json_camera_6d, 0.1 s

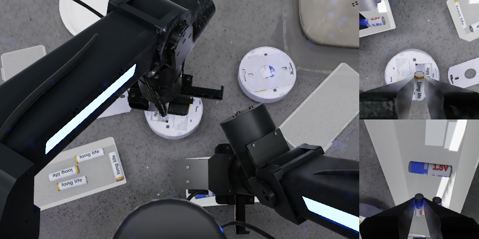R 67 89 708, -29 11 95, 1 99 -12, 13. L -25 -18 669, 1 31 95, -99 -14 5, 13. Camera 719, 0 -30 -95
{"right": {"position": [0.067, 0.089, 0.708], "rotation": [0.957, 0.029, 0.290, 0.006, 0.993, -0.118], "gripper": 0.013}, "left": {"position": [-0.025, -0.018, 0.669], "rotation": [-0.150, 0.940, -0.308, -0.989, -0.140, 0.053], "gripper": 0.013}}

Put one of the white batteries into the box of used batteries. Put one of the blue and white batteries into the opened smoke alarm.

{"right": {"position": [0.067, 0.089, 0.708], "rotation": [0.957, 0.028, 0.290, 0.006, 0.993, -0.118], "gripper": 0.000}, "left": {"position": [-0.024, -0.020, 0.667], "rotation": [-0.148, 0.941, -0.306, -0.989, -0.138, 0.054], "gripper": 0.000}}
